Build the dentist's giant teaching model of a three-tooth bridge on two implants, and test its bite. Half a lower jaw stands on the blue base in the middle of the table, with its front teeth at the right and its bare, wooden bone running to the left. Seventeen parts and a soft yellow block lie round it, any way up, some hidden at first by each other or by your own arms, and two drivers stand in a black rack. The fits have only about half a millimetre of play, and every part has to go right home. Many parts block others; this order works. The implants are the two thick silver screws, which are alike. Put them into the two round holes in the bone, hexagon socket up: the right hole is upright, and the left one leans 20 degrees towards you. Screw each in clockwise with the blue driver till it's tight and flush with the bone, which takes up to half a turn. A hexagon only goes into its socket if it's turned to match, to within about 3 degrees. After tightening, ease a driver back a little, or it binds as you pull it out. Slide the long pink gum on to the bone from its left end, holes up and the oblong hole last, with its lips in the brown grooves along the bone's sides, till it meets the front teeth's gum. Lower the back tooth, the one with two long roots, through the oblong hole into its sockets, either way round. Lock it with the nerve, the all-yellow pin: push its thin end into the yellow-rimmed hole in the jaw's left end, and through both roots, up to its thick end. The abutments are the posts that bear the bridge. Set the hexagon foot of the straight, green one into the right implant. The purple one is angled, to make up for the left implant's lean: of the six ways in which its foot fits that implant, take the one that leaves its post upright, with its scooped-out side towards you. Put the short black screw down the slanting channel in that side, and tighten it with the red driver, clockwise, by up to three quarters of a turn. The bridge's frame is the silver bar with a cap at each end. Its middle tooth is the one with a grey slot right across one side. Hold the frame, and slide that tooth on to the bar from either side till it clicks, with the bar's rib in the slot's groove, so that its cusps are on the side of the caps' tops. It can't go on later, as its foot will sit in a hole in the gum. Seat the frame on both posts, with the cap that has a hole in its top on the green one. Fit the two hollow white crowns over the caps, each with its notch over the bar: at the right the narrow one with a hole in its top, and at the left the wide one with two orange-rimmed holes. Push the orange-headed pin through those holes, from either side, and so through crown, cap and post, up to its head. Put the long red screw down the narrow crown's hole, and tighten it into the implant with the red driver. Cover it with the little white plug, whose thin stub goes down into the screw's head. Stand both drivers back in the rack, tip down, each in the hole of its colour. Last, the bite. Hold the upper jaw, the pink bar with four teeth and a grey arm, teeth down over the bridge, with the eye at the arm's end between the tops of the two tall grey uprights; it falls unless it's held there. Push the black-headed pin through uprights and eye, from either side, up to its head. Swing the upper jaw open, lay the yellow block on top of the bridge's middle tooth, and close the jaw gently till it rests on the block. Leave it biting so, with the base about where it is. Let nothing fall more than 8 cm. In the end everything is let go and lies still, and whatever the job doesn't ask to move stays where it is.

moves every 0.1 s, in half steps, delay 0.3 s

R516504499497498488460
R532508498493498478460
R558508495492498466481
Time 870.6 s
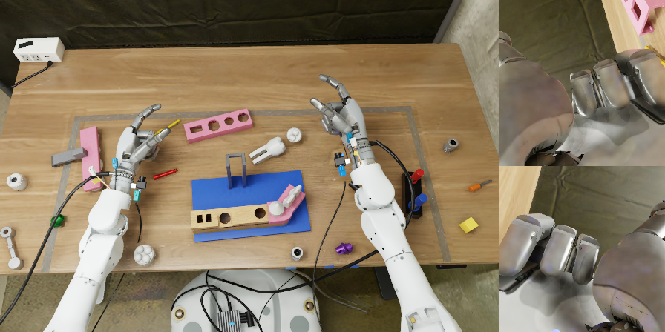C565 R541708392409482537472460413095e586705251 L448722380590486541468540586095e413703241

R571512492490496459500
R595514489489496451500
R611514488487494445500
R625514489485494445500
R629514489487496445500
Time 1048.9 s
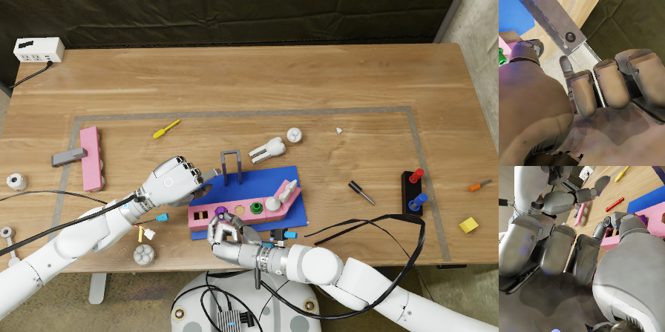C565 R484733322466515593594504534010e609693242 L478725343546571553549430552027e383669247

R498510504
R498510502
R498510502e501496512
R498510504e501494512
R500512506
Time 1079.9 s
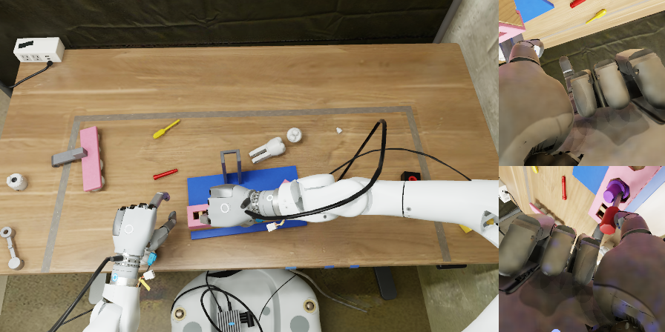C565 R484731321486592537595523477016e604644288 L451735329524574562469445578027e386681209

R500502496497532514490
R498504498497530512490
R498504498497532512490
R498502498497532512490
R500502494497530512490
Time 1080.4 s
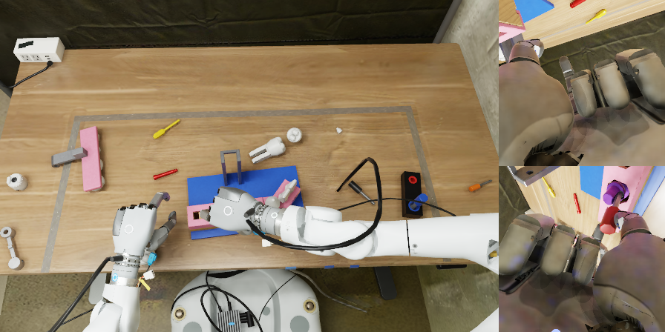C565 R484731321487591540581533451016e609654281 L451735329524574562469445578027e386681209

R498502496497530512490
R498506496497532512490
R496508498497532512490
R496508498497530512490
R498508496497530512490
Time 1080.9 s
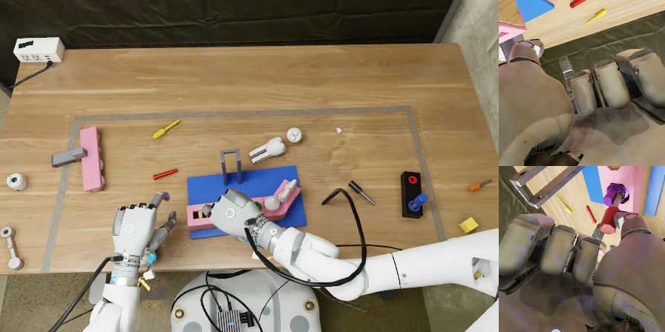C565 R484731322489590542563539432016e607664279 L451735329524574562469445578027e386681209

R498506496497532510490
R498504496497532510490
R496508496497530512490e454578465
R500500500500500500490
R500500500500500500490
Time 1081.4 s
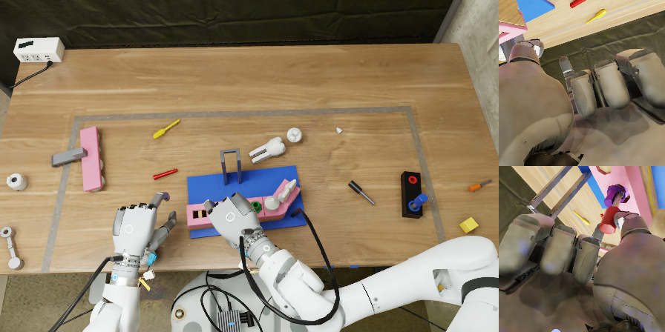C565 R484731322492590544537543418016e597678280 L451735329524574562469445578027e386681209

R506496502
hold
hold
Re495492512
R502498502500488496490
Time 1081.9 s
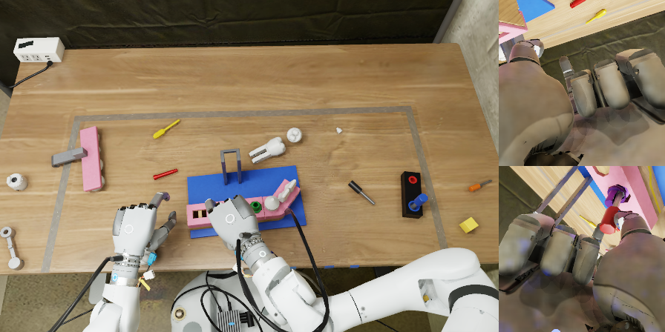C565 R483731322494589545527545415016e593685276 L451735329524574562469445578027e386681209

R500498502500476492490e549464491
R504496504502484494490e539480486
R506498504
R504498502
R502496502
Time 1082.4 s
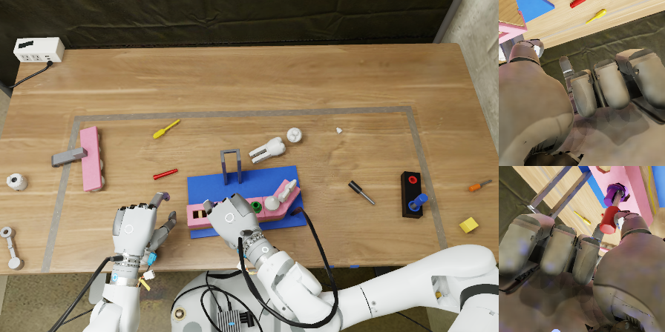C565 R483731322492589544535544417016e597681277 L451735329524574562469445578027e386681209

R502494502
R504492500
R502494502
R502496502
R502498502e504504492
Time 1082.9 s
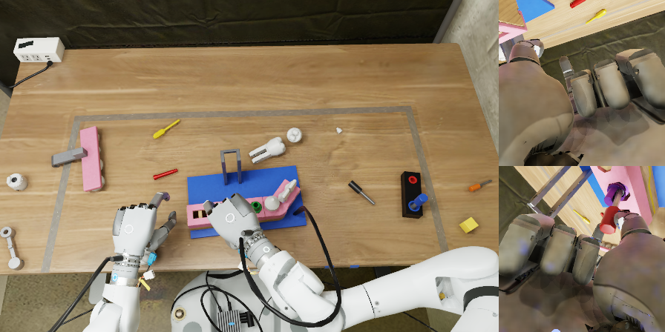C565 R483731322492589545537544418016e598681276 L451735329524574562469445578027e386681209

R502498504e504504492
R504498504
R504498502
hold
hold
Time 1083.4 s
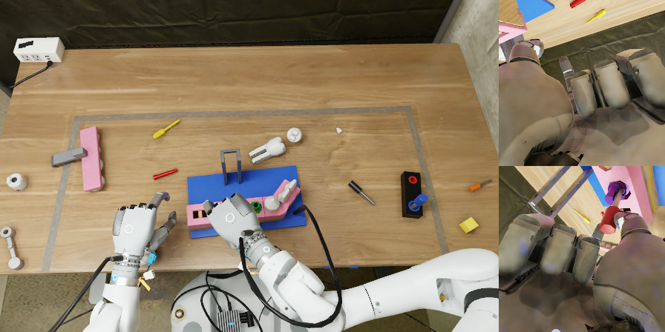C565 R483730321492589545537544418016e599681275 L451735329524574562469445578027e386681209

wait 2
R502498502
R500496500
R500490498
R500486496
R499468490
R501454484
R514450507498502500490
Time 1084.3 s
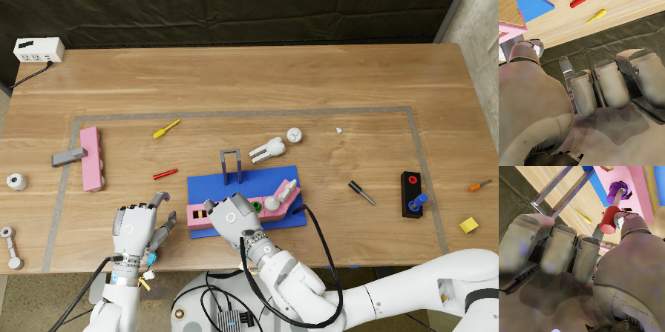C565 R484729321492589544536544418016e599681275 L451735329524574562469445578027e386681209

R526458529494502500490
R547452555494506500490e549450491
R561438565496508502490e557440481
R580432572494508502490
R592430577494508502490
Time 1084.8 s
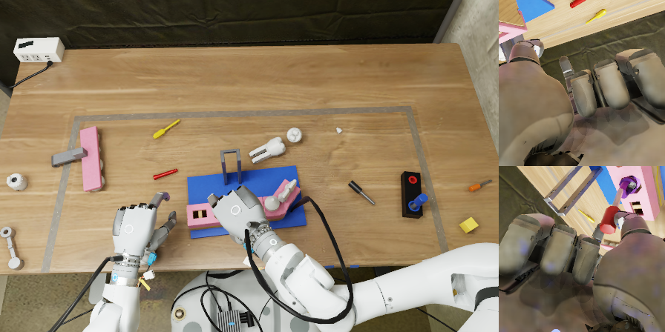C565 R488720323494591541536540416016e604674275 L451735329524574562469445578027e386681209

R606428582496512502490
R612432578496512500490
R616442572496510500490
R622446573496512500490
R622460573488520491490
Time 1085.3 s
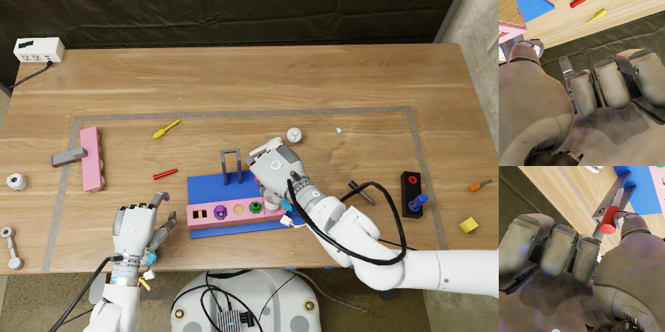C565 R509708338495595532530532410016e619656266 L451735329524574562469445578027e386681209

R578468542498508498490
R529478514508496506490e503554442
R555484511502494508490e506556418
R613498518494500508490e507562400
R663500525488506507490e508568392
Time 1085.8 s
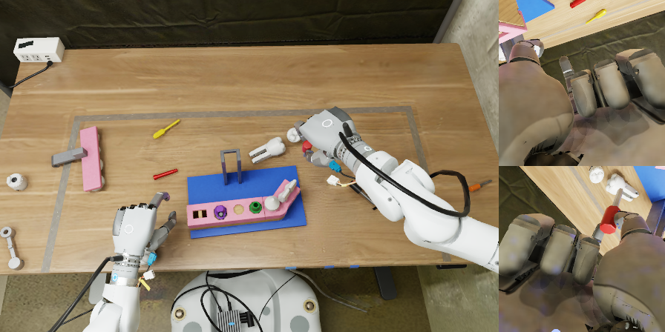C565 R532699352502597525521524405016e626644255 L451735329524574562469445578027e386681209

R705498529484510507490e506582390
R743500531480514507490e504586396
R785512529478522507490e504584396
R817528525476528507490e503574404
R818550509480526505490e498572416
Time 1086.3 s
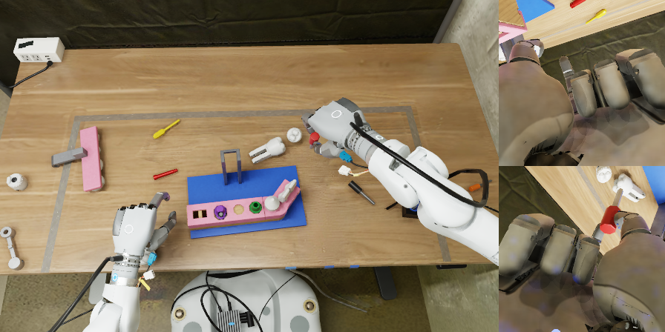C565 R538699357500597525525524406016e626652250 L451735329524574562469445578027e386681209

R787570495486522505490e495560436
R707590483492518504490
R623588479496506504490
R593584475
R584586472e490532493
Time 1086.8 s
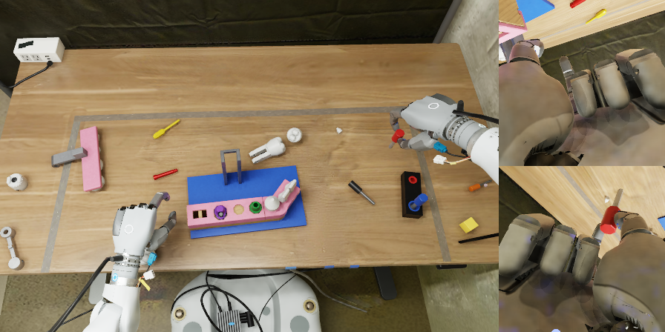C565 R591707361500599515514514402016e625665238 L451735329524574562469445578027e386681209

R556582473e488534495
R535570484
R514552493
R502546496
R494524500
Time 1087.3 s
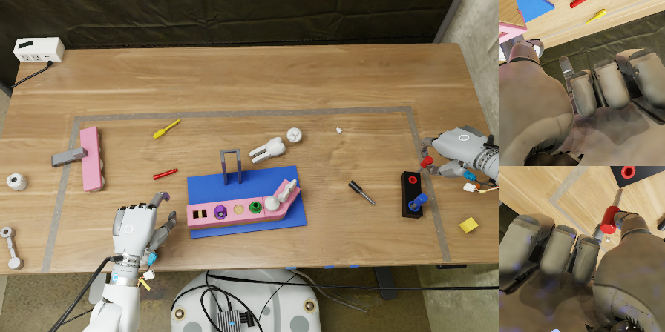C565 R611727355500599513512513402016e624671236 L451735329524574562469445578027e386681209

R494508502
R496498502
hold
hold
hold
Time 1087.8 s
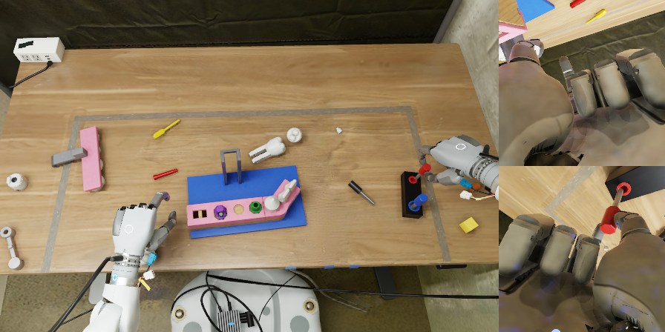C565 R613735354500599513512513402016e622674236 L451735329524574562469445578027e386681209

R494504502
R490508501498500504490
R492510500
R498510500
R498506500
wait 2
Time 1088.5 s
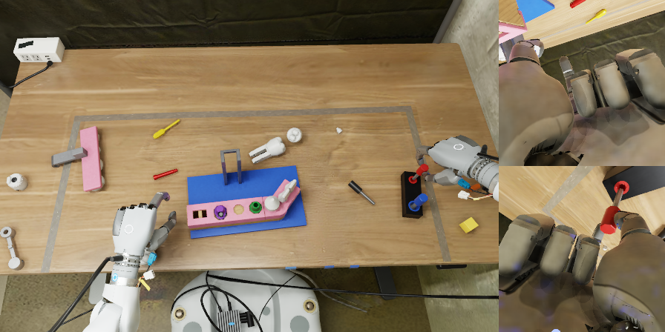C565 R612736354498599512512512401016e622674237 L451735329524574562469445578027e386681209

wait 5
R502500502
hold
hold
hold
hold
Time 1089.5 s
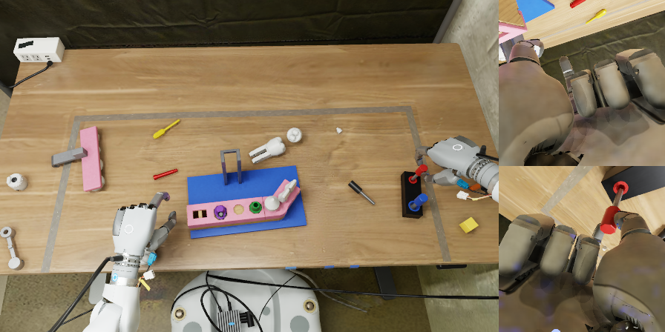C565 R612737354498599512512512401016e622674237 L451735329524574562469445578028e386681209

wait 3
R502504498
R504506498
R502508498
R500508500
R498508500
R500510500
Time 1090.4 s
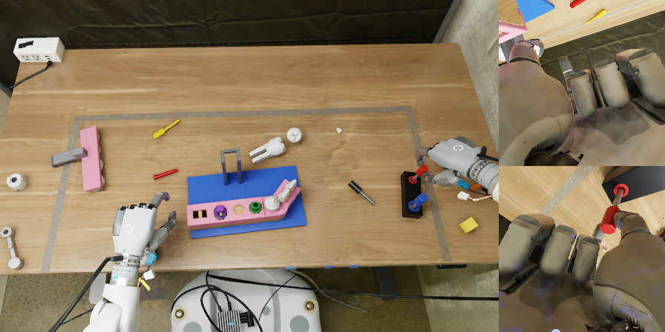C565 R613738354498599512512512401016e622674237 L451735329524574562469445578028e386681209

R500512500
R500514500
R500512500
R500514500
R500514500
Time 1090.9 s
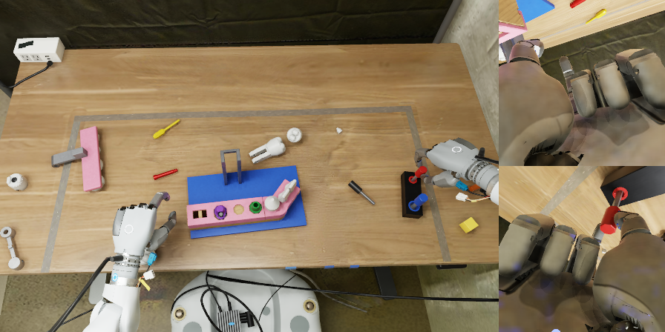C565 R612740354498599512512512401016e621675238 L451735329524574562469445578028e386681209

R500514498
R500508500
R500508500
R500506500
R500506500
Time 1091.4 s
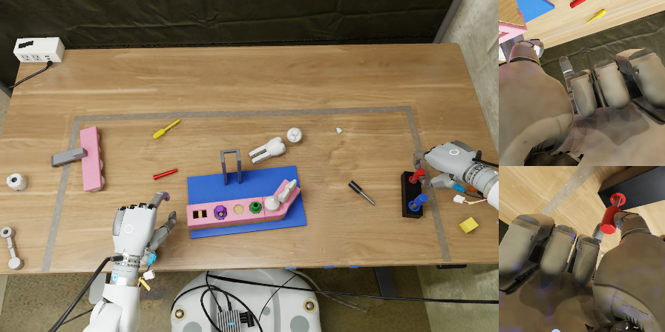C565 R613743354498599512512512401016e621676238 L451735329524574562469445578028e386681209

hold
hold
hold
hold
R498500500500500500525
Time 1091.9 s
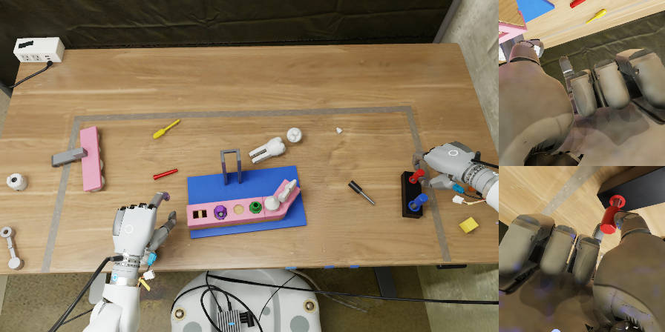C565 R613744354498599512512512401016e621676239 L451735329524574562469445578028e386681209

R498500500500500500525
R500500500500500500517
hold
hold
hold
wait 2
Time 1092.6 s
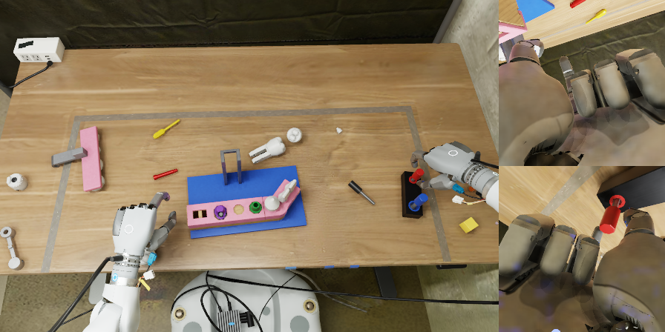C565 R613744354498599512512512401035e621676239 L451735329524574562469445578028e386681209

hold
R500496498
R500492498
R500484498
R500478498
R500468498
R502462498
R476472507496496496500
R447488513492494492500
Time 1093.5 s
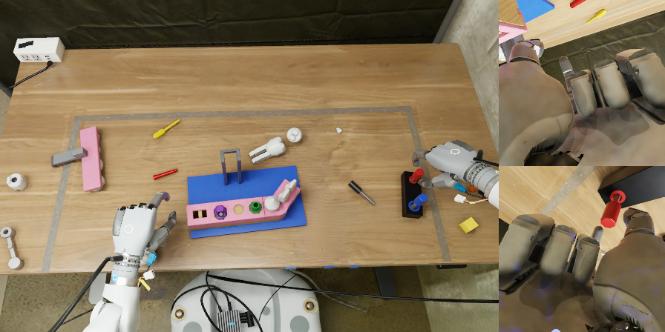C565 R612741354498599512512512401035e621676238 L451735329524574562469445578028e386681209

R409490523493492490500
R392486528493492490500
R370480533491488489500
R362478539491488489500
R353472544492490492533
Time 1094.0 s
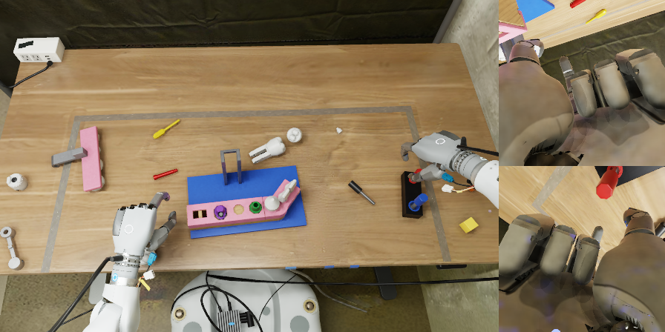C565 R602737357504600506515506401035e621675240 L451735329524574562469445578028e386681209

R353472546494490492533
R351474546494488492515
R351474546495490490500
R351478546495490490500
R347482544492488492500
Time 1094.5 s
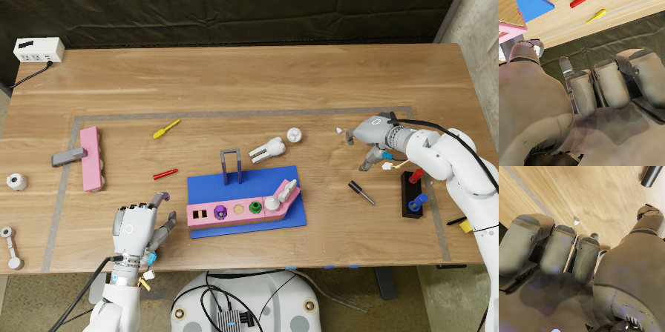C565 R569734365514599496522493403066e612681256 L451735329524574562469445578028e386681209

R356496542491490489500e413484599
R362504541491490489500e407472595
R386516532491488487500
R404526527491490487500
R453536514494494492500
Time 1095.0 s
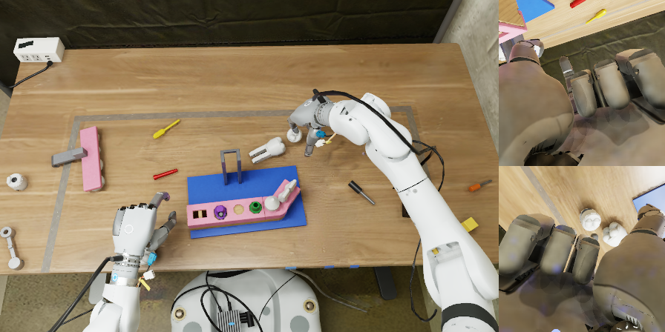C565 R535734374525596489528482405067e592683278 L451735329524574562469445578028e386681209

R490540499
R510528497
R506516494e508496498
R500504498e508494502
hold
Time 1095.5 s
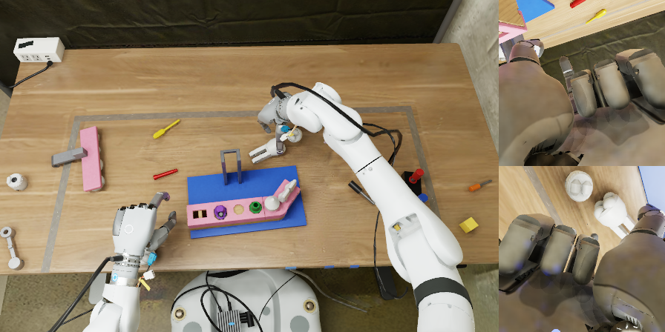C565 R521742378532594486531476408067e578680289 L451735329524574562469445578028e386681209

hold
hold
hold
hold
hold
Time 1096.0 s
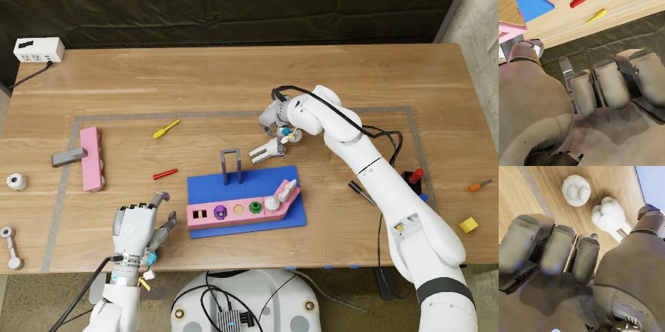C565 R521743378532594486531475408067e579680289 L451735329524574562469445578028e386681209

R497512510500502500500
R497524520502504500500
R501534520
R503538514
R508538504
R508534498
R506530494
R506528492
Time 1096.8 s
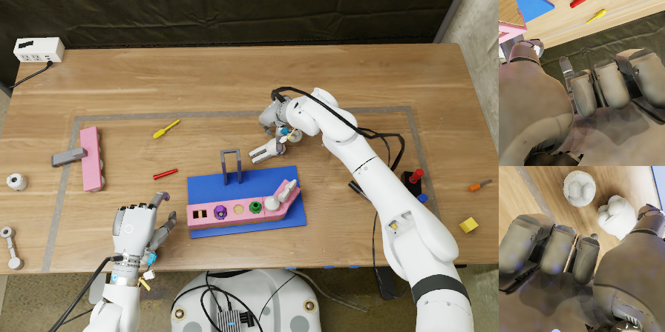C565 R521750382531594486530477407067e576680290 L451735329524574562469445578028e386681209

R502516494
R502508496
R502504498500500498460
R502504498500500498460
R500504498500500498460
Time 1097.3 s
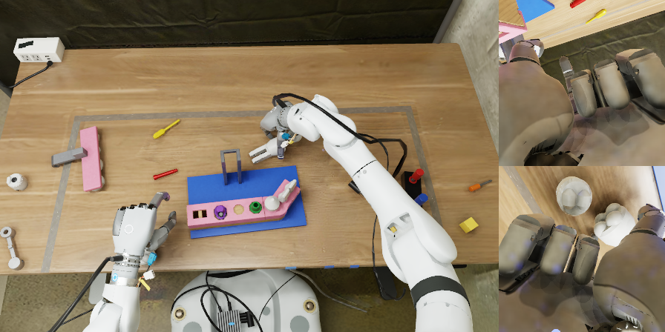C565 R522755381531594486530477407067e576681289 L451735329524574562469445578028e386681209

R500504498500500498460
R500504498500500500460
R500504496
R502504496
R502500498
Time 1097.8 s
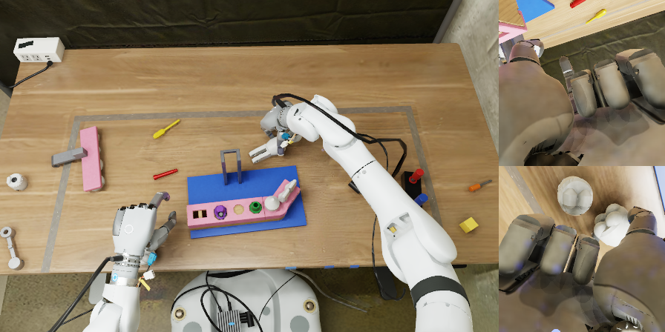C565 R522755382532594487529477407046e576681289 L451735329524574562469445578028e386681209

R502496498
R502484498
R502474498
R500462502
R500452504
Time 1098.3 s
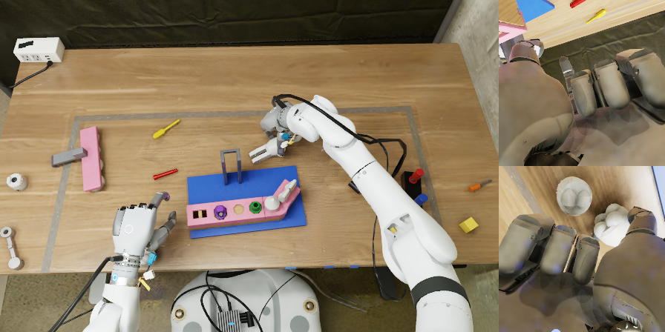C565 R522754381532594487530477407046e576681289 L451735329524574562469445578028e386681209

R500466504
R502486504
hold
hold
hold
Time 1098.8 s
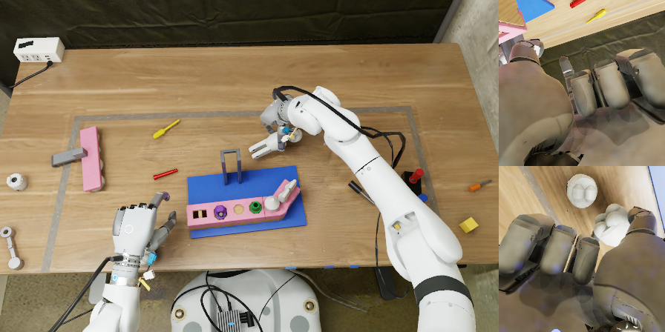C565 R522747381532594487530477407046e578679289 L451735329524574562469445578028e386681209

hold
R490480507502498498490 L500504504490504495500
R477458515506496498490 L500510506480506491500
R452442531522484499490 L497508514474508491500
R436440543534476498490 L499510518471512488500
R414436533540468498490 L497514528465514484500
R401428523544464498490 L492520534461514484500
R392426504544462500490 L488520537463512486500
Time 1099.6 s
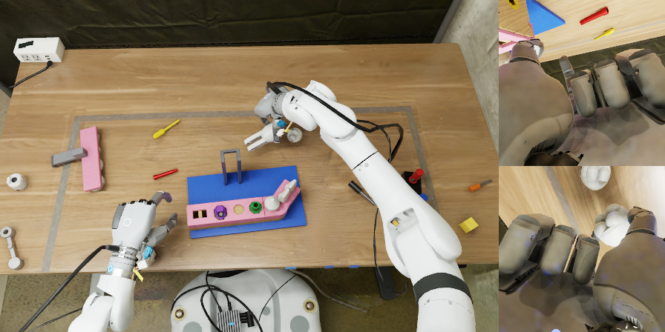C565 R517739386533594498535486408046e577678291 L452740330533582547470462587028e383677213

R392430488540462500490 L488520539465512486500e506514532
R392438466536462498490 L490520538471510486500e512526529
R393442450536462496490 L490516538475506487500
R395450432534462496490 L492520536488502493500
R402458421530464496490 L494526534
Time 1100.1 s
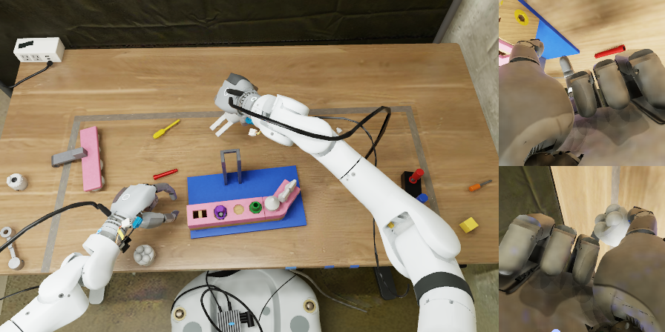C565 R492721389527586543562518424046e577678291 L452748335550586510479501598028e381674221

R409470407528464492490 L501520516
R415476399529464490490 L502510504
R426490386529466486490
R438500379529470482490
R457516372533474474490
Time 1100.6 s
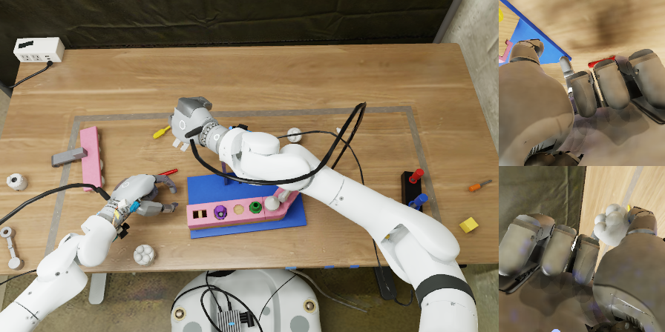C565 R467709371513568572583532455046e577681289 L450752341553585503480509598028e384679226

R473526368536476470490
R502536380538482466490
R524536395542488464490
R544532420542496468490
R553524437539500474490
